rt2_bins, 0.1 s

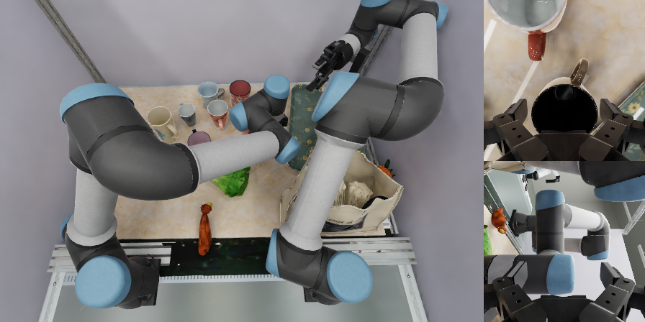R 528 -259 357, -70 71 0, 1 0 100, 85. L 499 -152 73, 0 0 -100, 51 -86 0, 85. Camera -7 -45 909, 44 0 -90, -2 -100 -1

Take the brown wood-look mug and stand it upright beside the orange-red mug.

0 128 128 128 128 128 128 0 128 128 132 128 128 128 0
